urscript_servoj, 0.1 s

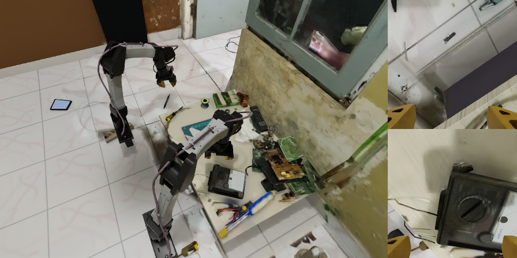R joints 23 116 107 -83 0 -38, 346 -161 140, -3 0 -100, 88 -48 -3, 63. L joints 22 102 78 -59 10 -34, 339 416 99, 18 -11 -98, 81 -55 21, 51. Camera 55 -517 938, 26 54 -80, 90 -44 0
servoj([0.4050, 2.0168, 1.8625, -1.4522, -0.0041, -0.6645]) # right
rq_move(83) # right
servoj([0.3799, 1.7818, 1.3657, -1.0321, 0.1769, -0.6004]) # left
rq_move(117) # left

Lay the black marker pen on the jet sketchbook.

servoj([0.3482, 1.8998, 1.7956, -1.4834, 0.0007, -0.6025]) # right
rq_move(80) # right
servoj([0.4568, 1.9462, 1.4734, -1.0569, 0.1188, -0.4834]) # left
rq_move(118) # left
